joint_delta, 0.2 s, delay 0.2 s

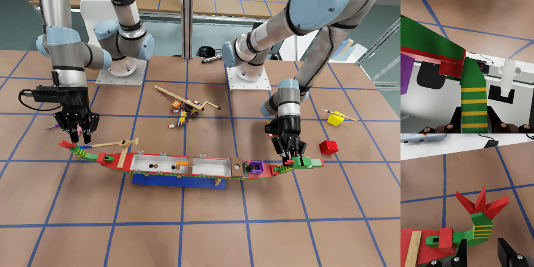R joints 74 -88 139 -186 -78 -6, 552 -339 190, 70 0 -71, -7 -100 -7, 37. L joints -64 -129 -134 68 56 175, 625 369 168, 96 -13 -23, 8 97 -22, 29. Camera 816 17 706, -50 7 -86, 2 100 6

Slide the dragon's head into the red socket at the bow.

R500500500500500500501 L500492501507500499471
